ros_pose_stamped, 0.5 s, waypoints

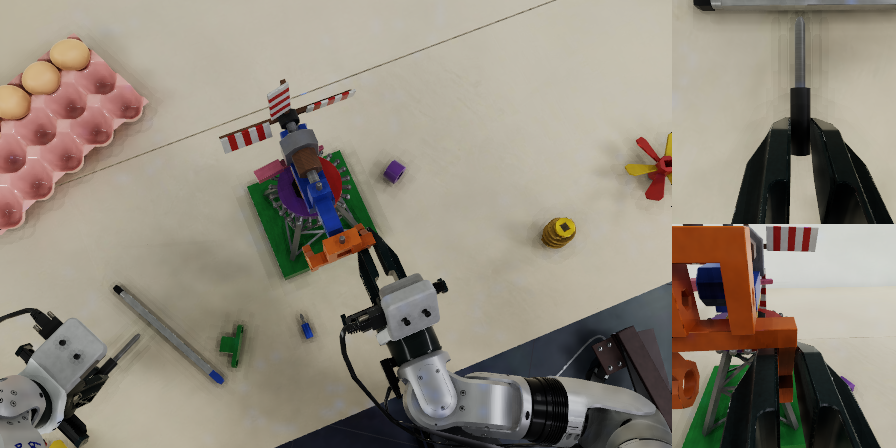R 305 -39 133, 100 6 1, 6 -100 1, 8. L 280 284 41, 20 -37 -90, -87 -50 1, 10. Camera 141 53 829, 26 -9 -96, -33 -94 0
right_pose: {position: {x: 0.3046, y: -0.0388, z: 0.1332}, orientation: {x: -0.701, y: -0.022, z: -0.712, w: 0.018}}
right_gripper: {position: 0.0078}
left_pose: {position: {x: 0.2804, y: 0.2841, z: 0.0412}, orientation: {x: 0.845, y: -0.488, z: 0.187, w: 0.114}}
left_gripper: {position: 0.0101}

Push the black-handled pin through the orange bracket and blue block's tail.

right_pose: {position: {x: 0.3046, y: -0.0388, z: 0.1335}, orientation: {x: -0.701, y: -0.022, z: -0.713, w: 0.019}}
right_gripper: {position: 0.0000}
left_pose: {position: {x: 0.3093, y: 0.1188, z: 0.1607}, orientation: {x: 0.686, y: -0.669, z: 0.269, w: 0.101}}
left_gripper: {position: 0.0000}
